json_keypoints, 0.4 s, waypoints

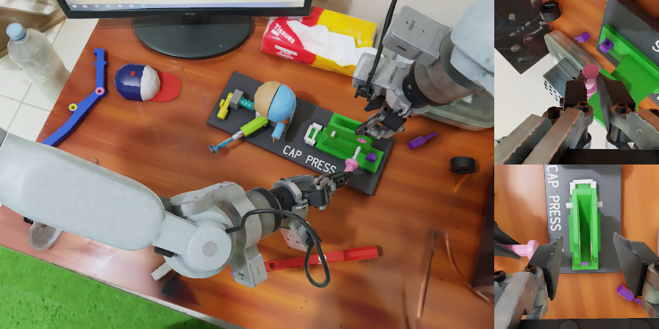R 581 -78 152, 2 26 -96, 99 -11 -1, 42. L 498 -79 111, 66 -58 -47, 9 68 -73, 11. Camera 240 4 842, 29 10 -95, 32 -95 0
{"right": {"points": [578.6, -109.2, 267.9, 550.4, -74.0, 152.5, 612.2, -81.1, 152.0]}, "left": {"points": [418.7, -9.0, 167.2, 499.7, -68.5, 99.9, 496.9, -89.8, 122.6]}}

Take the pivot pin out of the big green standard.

{"right": {"points": [578.5, -109.3, 268.0, 549.7, -74.1, 152.5, 612.8, -81.4, 152.0]}, "left": {"points": [377.7, -25.8, 157.6, 446.3, -64.0, 66.2, 447.2, -81.2, 76.3]}}
